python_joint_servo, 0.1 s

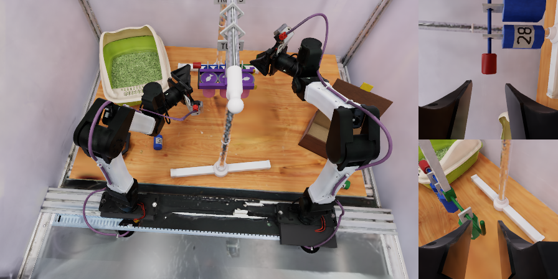R joints 9 102 71 22 -43 -7, 486 -108 246, 60 79 -12, 80 -60 1, 31. L joints -17 99 35 66 25 88, 435 131 208, 74 -67 3, 1 -4 -100, 44. Camera -193 27 921, 46 2 -89, 6 -100 1
right.servo_j([0.163, 1.789, 1.246, 0.381, -0.752, -0.127])
right.gripper.move(0.031)
left.servo_j([-0.294, 1.729, 0.618, 1.150, 0.439, 1.543])
left.gripper.move(0.044)

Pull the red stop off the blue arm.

right.servo_j([0.164, 1.788, 1.248, 0.391, -0.747, -0.124])
right.gripper.move(0.030)
